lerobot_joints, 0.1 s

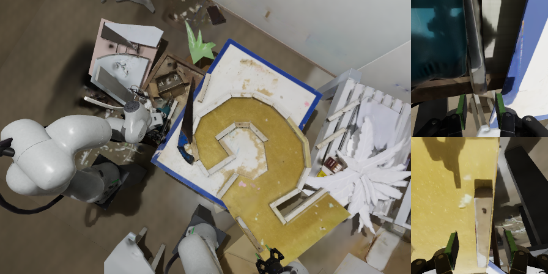R joints -27 6 -49 -153 25 132 14, 110 -600 122, 14 40 -90, -93 36 1, 63. L joints 12 11 -26 -158 -32 154 12, 309 190 78, -22 -26 -94, 12 -96 24, 42. Camera 377 -93 1359, 7 4 -100, 53 -85 0
{"right_j1.pos": -27.3, "right_j2.pos": 6.5, "right_j3.pos": -48.6, "right_j4.pos": -152.9, "right_j5.pos": 25.4, "right_j6.pos": 131.7, "right_j7.pos": 13.9, "right_grip.pos": 71, "left_j1.pos": 12.5, "left_j2.pos": 10.6, "left_j3.pos": -26.2, "left_j4.pos": -157.7, "left_j5.pos": -31.7, "left_j6.pos": 153.9, "left_j7.pos": 12.4, "left_grip.pos": 47}

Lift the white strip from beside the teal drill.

{"right_j1.pos": -24.3, "right_j2.pos": -5.6, "right_j3.pos": -47.6, "right_j4.pos": -157.5, "right_j5.pos": 16.0, "right_j6.pos": 131.4, "right_j7.pos": 22.9, "right_grip.pos": 70, "left_j1.pos": 12.2, "left_j2.pos": 14.6, "left_j3.pos": -25.9, "left_j4.pos": -156.4, "left_j5.pos": -31.4, "left_j6.pos": 156.8, "left_j7.pos": 12.7, "left_grip.pos": 48}
